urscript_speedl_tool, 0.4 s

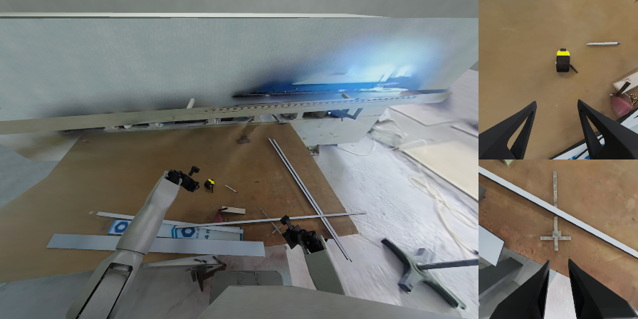R 264 841 178, -22 91 35, 84 0 54, 31. L -290 763 445, 22 92 34, 82 1 -57, 69. Base. Camera 912, 0 76 65, 100 0 0

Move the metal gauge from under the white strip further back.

speedl(in_tool([0.016, -0.005, 0.007, 0.02, 0.03, -0.01]), a=5) # right
rq_move(164) # right
speedl(in_tool([0.000, 0.000, 0.000, 0.00, 0.00, 0.00]), a=5) # left
rq_move(57) # left
set_base([0.000, 0.000, 0.000])
